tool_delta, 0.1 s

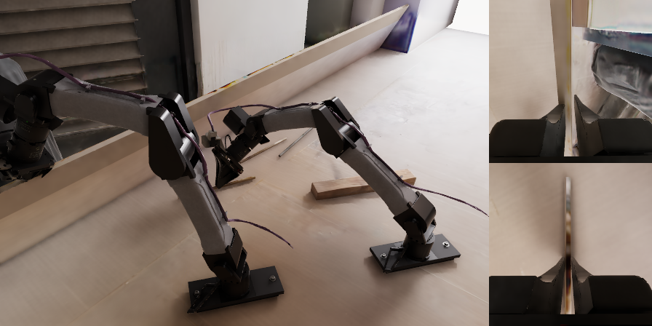R -80 724 936, -72 58 -39, -40 12 91, 10. L -458 498 652, -51 86 -1, -69 -41 59, 10. Camera 746, 0 57 82, 100 0 0

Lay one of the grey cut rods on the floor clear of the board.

R561488461496510490490 L499497510503500499490
